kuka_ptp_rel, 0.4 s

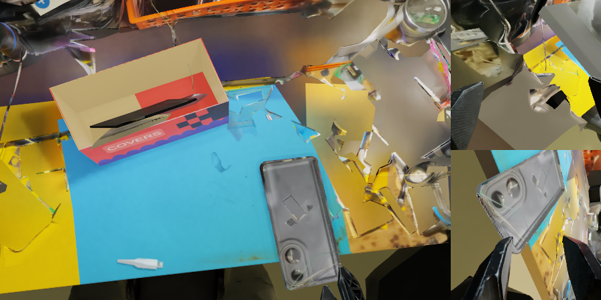R joints 57 -63 26 -35 -32 12 -33, 102 -208 43, 84 13 -53, 54 -29 79, 41. L joints 57 70 89 -3 -47 42 -82, 160 354 254, 70 -40 -59, -47 -88 4, 82. Camera 134 6 846, 17 -9 -98, 0 -100 9

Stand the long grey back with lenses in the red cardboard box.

R: PTP_REL {A1 -0.29, A2 2.72, A3 1.41, A4 5.13, A5 -8.62, A6 0.39, A7 -2.40}
R: GRIP(39.6)
